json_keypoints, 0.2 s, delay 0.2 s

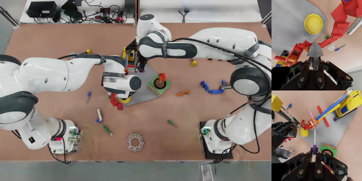R 369 -18 227, -26 4 -96, 81 -53 -24, 12. L 307 165 153, 36 39 -85, -65 76 7, 26. Camera -83 20 1058, 34 0 -94, 0 -100 0
{"right": {"points": [400.3, -22.4, 343.0, 355.6, -9.2, 231.2, 382.0, -26.4, 223.4]}, "left": {"points": [263.9, 117.9, 254.8, 292.5, 182.3, 155.0, 322.5, 147.2, 151.7]}}

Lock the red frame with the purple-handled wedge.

{"right": {"points": [400.2, -22.3, 343.0, 360.2, -12.3, 229.8, 376.8, -23.1, 224.8]}, "left": {"points": [249.6, 118.5, 233.9, 299.9, 171.8, 138.4, 313.3, 156.5, 139.0]}}
